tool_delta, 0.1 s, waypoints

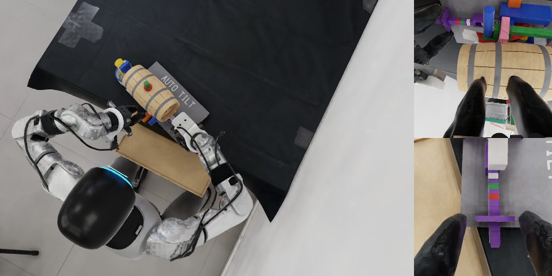R -65 1178 240, -41 81 40, 70 1 71, 49. L -189 1059 269, 54 75 40, -71 15 69, 21. Camera 1220, 0 98 19, 100 0 0

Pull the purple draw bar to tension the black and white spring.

R499501505499501500501 L500500500501500501501
